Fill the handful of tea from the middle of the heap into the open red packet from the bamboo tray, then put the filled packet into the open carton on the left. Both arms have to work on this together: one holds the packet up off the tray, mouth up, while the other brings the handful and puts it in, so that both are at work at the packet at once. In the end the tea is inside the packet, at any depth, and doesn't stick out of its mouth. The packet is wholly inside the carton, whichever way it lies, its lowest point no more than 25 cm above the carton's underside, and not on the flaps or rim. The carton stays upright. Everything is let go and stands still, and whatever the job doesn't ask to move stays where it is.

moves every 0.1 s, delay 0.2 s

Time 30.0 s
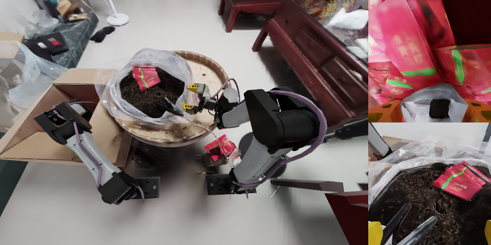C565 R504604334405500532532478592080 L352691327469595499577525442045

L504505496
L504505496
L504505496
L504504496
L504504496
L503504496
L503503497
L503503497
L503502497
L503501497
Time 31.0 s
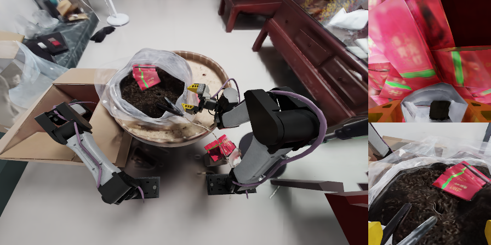C565 R504604334405500532532478592080 L352692327469595500577525442045

L502500498
hold
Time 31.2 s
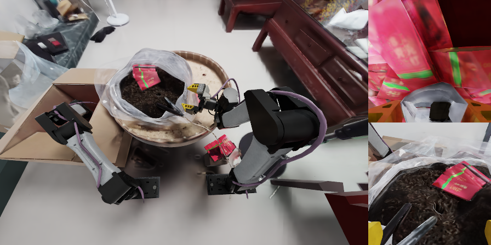C565 R504604334405500532532478592080 L353692327470595499578524442045

hold
L501500500500501500531
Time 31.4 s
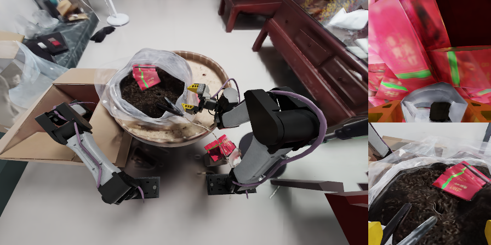C565 R504604334405500532532478592080 L353692327470595499578524442045

L500499500500500500531
L496497503500501502519
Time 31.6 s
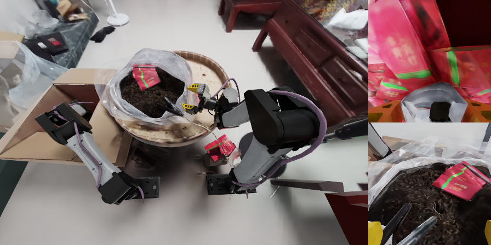C565 R504604334405500532532478592080 L354693326471596498578523442051

L489488512503501506500
L485483516505502508500
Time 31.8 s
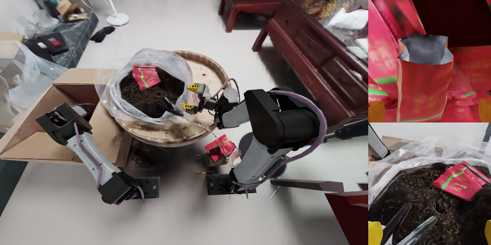C565 R504604334405500532532478592080 L357696323476597495580516442075

L485483516505502508500
L486484514504501507500
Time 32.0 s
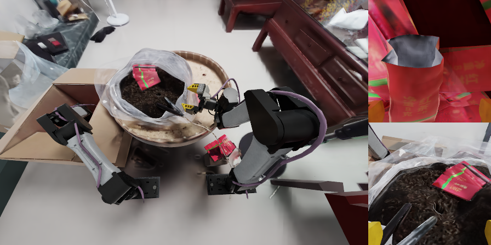C565 R504604334405500532532478592080 L357696322477597494580515442075

L489485510503501505500
L494478507502501504500
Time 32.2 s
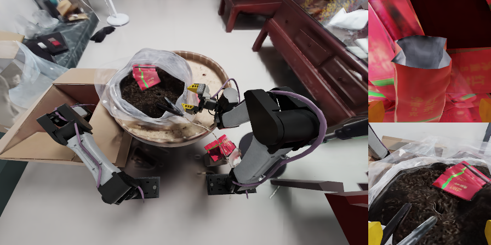C565 R504604334405500532532478592080 L356696323475597496580518442075

L497470506501501504500
L503454505502501503500
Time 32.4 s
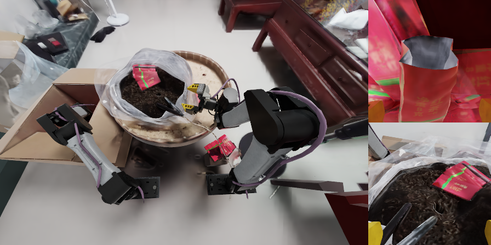C565 R504604334405500532532478592080 L355696324474597497579520442075

L508443504503501502500
L508434501506502501500
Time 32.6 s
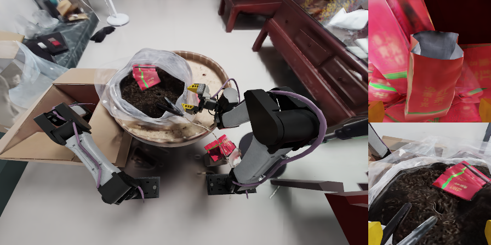C565 R504604334405500532532478592080 L355692324473596498579521443075

L505429500509503500500
L503429498512504499500
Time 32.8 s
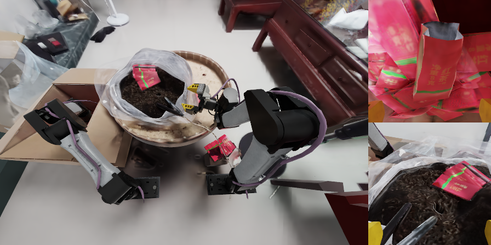C565 R504604334405500532532478592080 L355683325471596499578523442075

L504431499513505498500
L505434496513506496500
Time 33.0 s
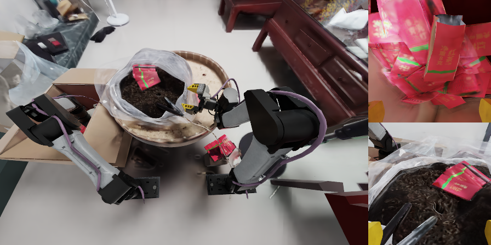C565 R504604334405500532532478592080 L356671325469595504577528443075

L508435495513506496500
L514437495512507494500
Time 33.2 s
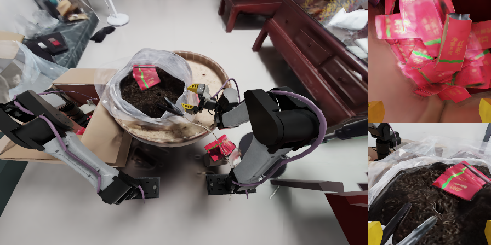C565 R504604334405500532532478592080 L355659326468594512576533444075

L520438496511508493500
L521446498510508493500
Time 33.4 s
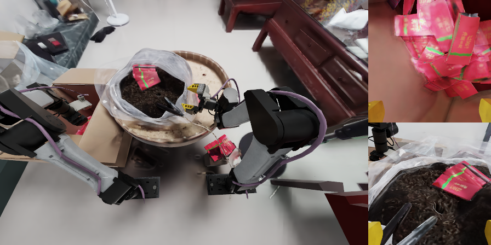C565 R504604334405500532532478592080 L354647325468593519575537445075

L521454497508508493500
L518470496506507493500
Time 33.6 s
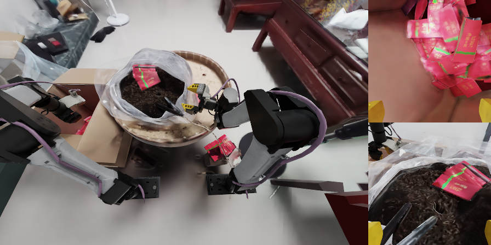C565 R504604334405500532532478592080 L356636326469591526573541445075

L515482496504505493500
L511492498502504495500
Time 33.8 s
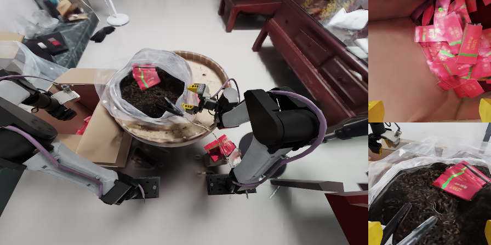C565 R504604334405500532532478592080 L357628326470590531572542445075

L508496499501503496500
L506496500502502497500
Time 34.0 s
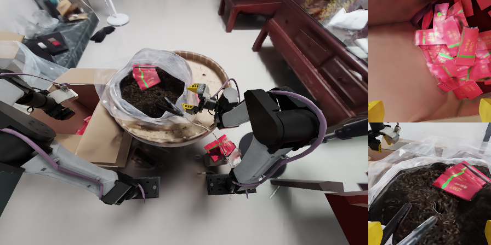C565 R504604334405500532532478592080 L359626325473591533572542444075

L505495501502502497500
L504495501502502498500
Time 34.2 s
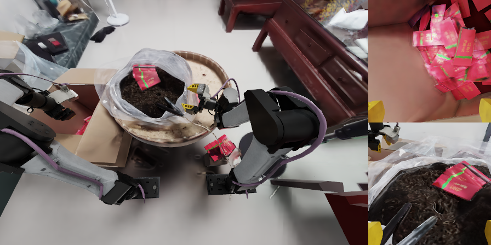C565 R504604334405500532532478592080 L360626325474591532572541444075

L504495501502501498500
L502494501
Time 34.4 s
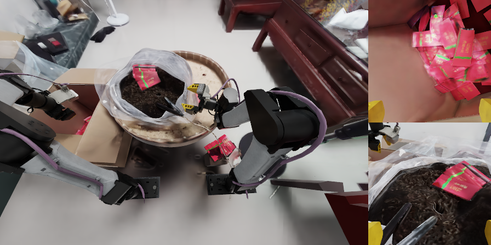C565 R504604334405500532532478592080 L360626325475591533572540443075

L501495500
L500496500
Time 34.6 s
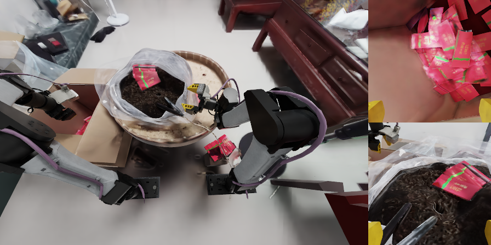C565 R504604334405500532532478592080 L361626325476591533572540443075

L499498500
hold
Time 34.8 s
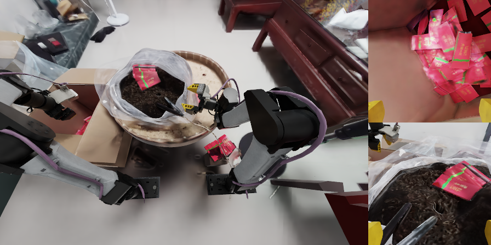C565 R504604334405500532532478592080 L361625325477591534572540443075

hold
hold
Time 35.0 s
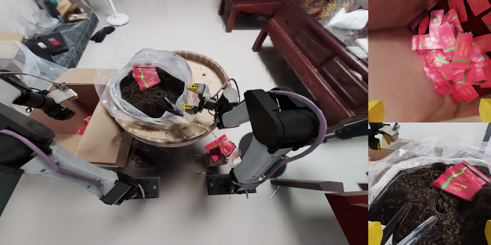C565 R504604334405500532532478592080 L361625325477591534572540444075

hold
hold
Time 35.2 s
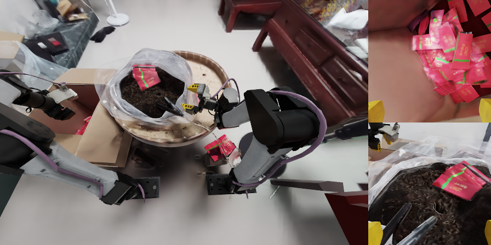C565 R504604334405500532532478592080 L361625325477591534572540444075

hold
hold
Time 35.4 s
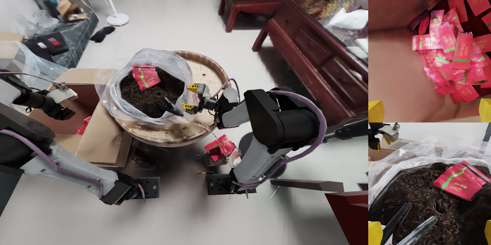C565 R504604334405500532532478592080 L361625325477591534572540444075

hold
hold
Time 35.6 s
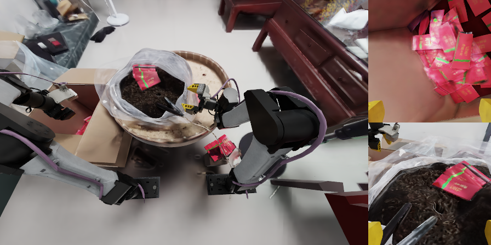C565 R504604334405500532532478592080 L361625325477591534572540444075

hold
hold
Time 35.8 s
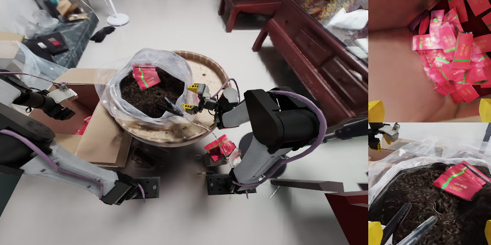C565 R504604334405500532532478592080 L361625325477591534572540444075

hold
hold
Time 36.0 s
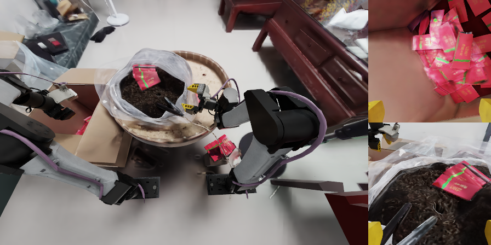C565 R504604334405500532532478592080 L361625325477591534572540444075

done
